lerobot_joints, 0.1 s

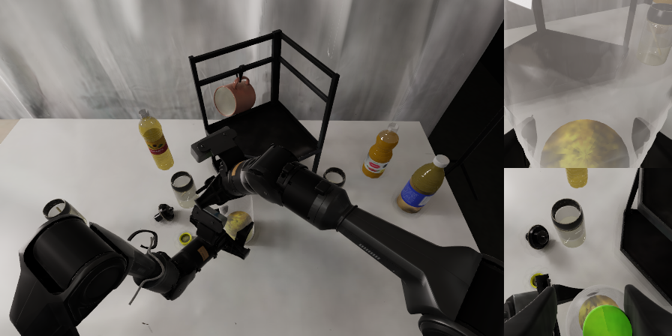R joints 53 106 -97 -7 45 11, 342 90 235, 47 44 -77, 67 -74 -1, 52. L joints -36 109 -25 -1 -62 -1, 337 73 84, 79 -52 -34, -55 -84 0, 75. Camera 2 1 717, 62 5 -79, 5 -100 -3
{"right_j1.pos": 53.4, "right_j2.pos": 105.6, "right_j3.pos": -97.3, "right_j4.pos": -6.7, "right_j5.pos": 45.3, "right_j6.pos": 11.4, "right_grip.pos": 52, "left_j1.pos": -36.1, "left_j2.pos": 109.1, "left_j3.pos": -24.8, "left_j4.pos": -0.8, "left_j5.pos": -61.9, "left_j6.pos": -1.0, "left_grip.pos": 75}

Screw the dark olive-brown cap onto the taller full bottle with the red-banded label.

{"right_j1.pos": 52.5, "right_j2.pos": 105.9, "right_j3.pos": -97.6, "right_j4.pos": -7.5, "right_j5.pos": 45.6, "right_j6.pos": 11.5, "right_grip.pos": 53, "left_j1.pos": -34.7, "left_j2.pos": 108.5, "left_j3.pos": -25.8, "left_j4.pos": -1.7, "left_j5.pos": -60.9, "left_j6.pos": -0.7, "left_grip.pos": 34}
